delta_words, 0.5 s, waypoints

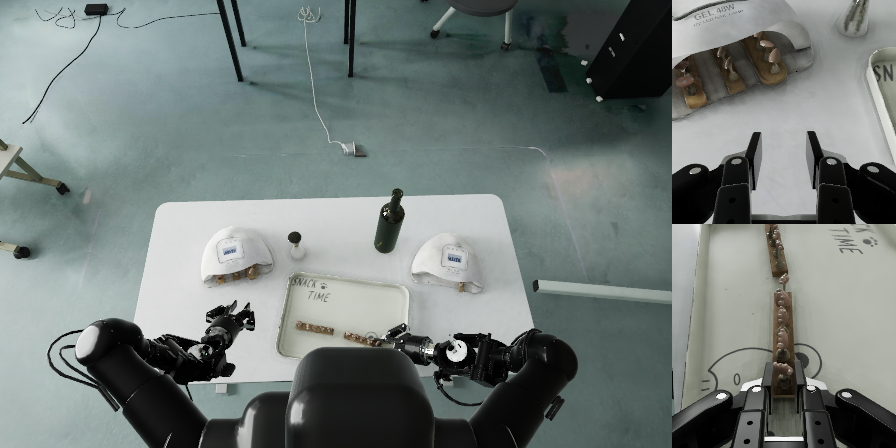R 118 1214 252, -73 64 24, 31 0 95, 19. L -276 1162 350, 14 68 72, 98 0 -19, 36. Camera 1235, 0 88 47, 100 0 0

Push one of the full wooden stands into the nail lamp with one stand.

R right 7 up 23 away 1 cw 2 close 12 L right 0 tipaway 0 open 1
